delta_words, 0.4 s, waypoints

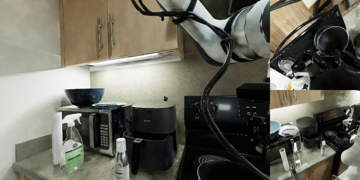R 302 174 258, -4 100 6, -47 -7 88, 71. Camera 391, 0 0 100, 100 3 0

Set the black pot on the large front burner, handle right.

R right 2 away 1 tipright 1
